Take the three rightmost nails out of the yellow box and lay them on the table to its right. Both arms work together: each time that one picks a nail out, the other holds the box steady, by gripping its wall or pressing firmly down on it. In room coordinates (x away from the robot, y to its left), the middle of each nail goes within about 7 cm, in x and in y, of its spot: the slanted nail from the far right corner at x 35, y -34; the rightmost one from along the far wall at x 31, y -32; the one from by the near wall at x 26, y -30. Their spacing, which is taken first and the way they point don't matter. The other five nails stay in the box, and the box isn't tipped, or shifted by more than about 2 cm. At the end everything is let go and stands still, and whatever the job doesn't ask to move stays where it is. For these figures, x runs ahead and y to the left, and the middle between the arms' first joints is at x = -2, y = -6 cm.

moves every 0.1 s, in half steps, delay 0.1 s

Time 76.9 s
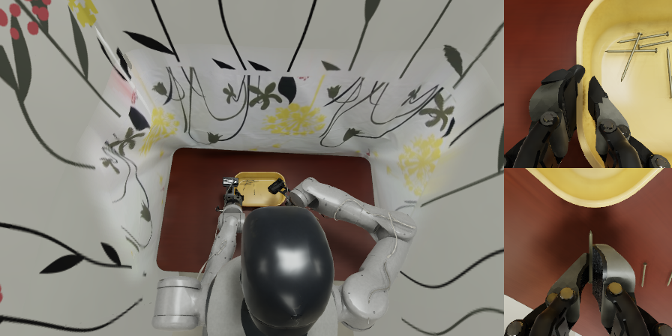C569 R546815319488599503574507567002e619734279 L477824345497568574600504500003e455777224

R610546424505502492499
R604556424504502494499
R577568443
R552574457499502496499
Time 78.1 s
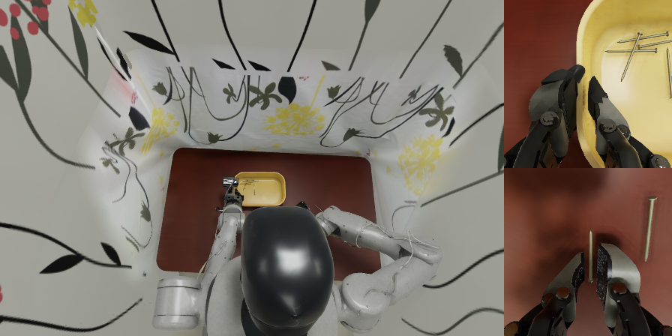C569 R568834304492599508575501566011e632733263 L477824345497568574600504500003e455777224

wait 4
R499482498 L500500500500500500529
R500464496 L500500500500500500529
R499440498 L500480500500500500521
R502426499 L499460498500500500505
R502418499 L497434499
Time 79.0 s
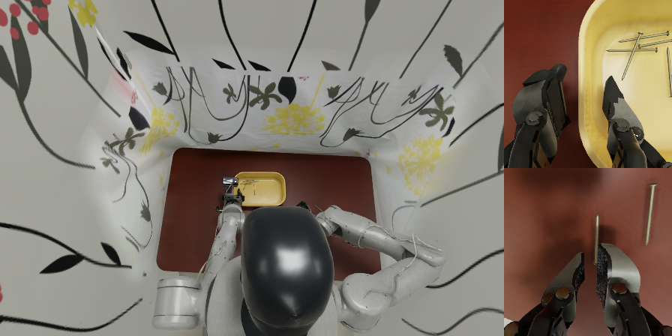C569 R568825302492599507575501566011e633730261 L477820345497568573600504500030e455777224

R502414499 L492422497
R501424502 L488424496
R501436504 L485434493
R503454501 L487452494
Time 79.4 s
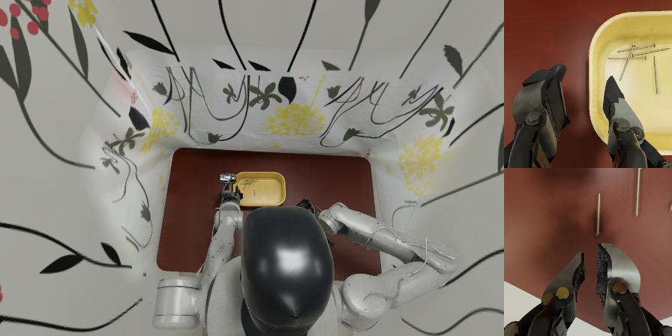C569 R568811302492599507575501566011e636725258 L475807344498568573600504500031e454777223

R501466502 L488466496
R501482502 L493484498
R501492502 L496494501
R503496501
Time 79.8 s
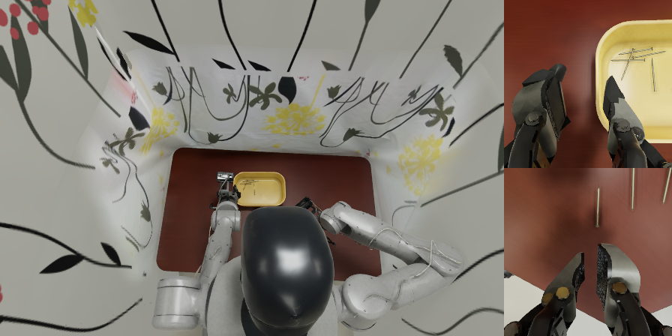C569 R568807302492599507575501566011e636724257 L473802343498568574600504500031e453777223

R503496501
hold
hold
hold
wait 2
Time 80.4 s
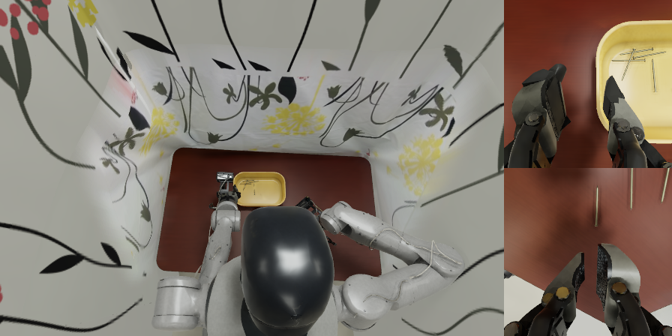C569 R568807302492599508575501566011e637724257 L473802343497567574600504500031e453777223

hold
hold
hold
hold
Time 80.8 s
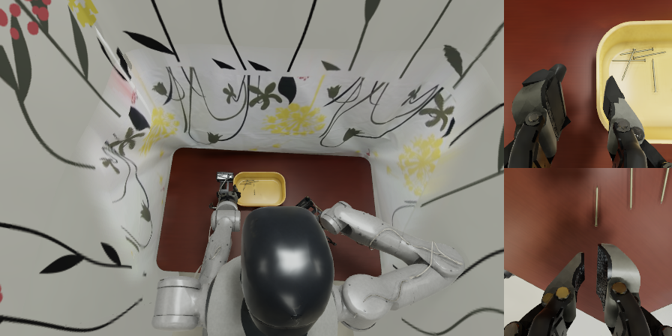C569 R568807302492599508575501566011e637724257 L473802343497568574600504500031e453777223

hold
hold
hold
hold
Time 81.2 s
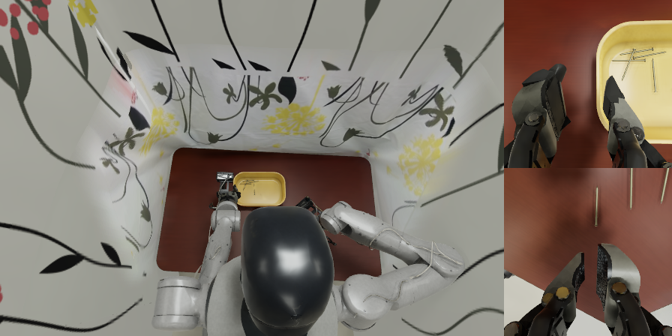C569 R568807302492599508575501566011e637724257 L473802343497568574600504500031e453777223

hold
hold
hold
hold
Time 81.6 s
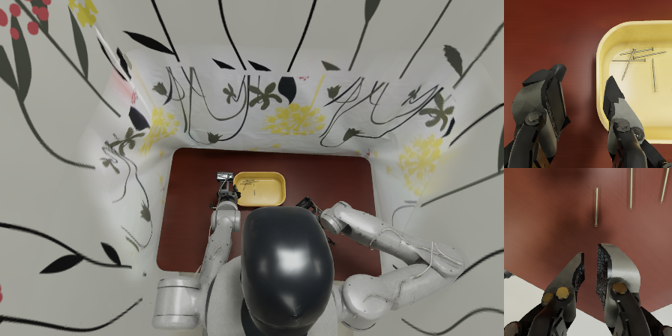C569 R568807302492599508575501566011e637724257 L473802343497568574600504500031e453777223

done
